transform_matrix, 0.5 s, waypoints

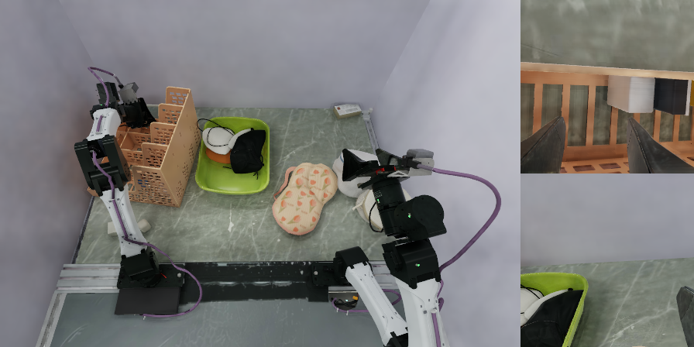R 191 -270 430, 97 13 20, 18 -96 -20, 90. L 570 389 99, 67 -32 -67, -7 -93 37, 35. Camera -188 1 957, 52 -4 -85, -2 -100 4
right matrix: -0.167 0.175 0.970 0.191 -0.231 -0.964 0.134 -0.270 0.958 -0.201 0.202 0.430; gripper: 0.090
left matrix: 0.738 -0.072 0.671 0.570 0.202 -0.925 -0.321 0.389 0.644 0.373 -0.668 0.099; gripper: 0.035

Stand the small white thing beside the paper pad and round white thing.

right matrix: -0.169 0.175 0.970 0.191 -0.231 -0.964 0.134 -0.270 0.958 -0.201 0.203 0.430
left matrix: 0.782 -0.121 0.612 0.578 0.172 -0.901 -0.399 0.341 0.599 0.417 -0.683 0.050
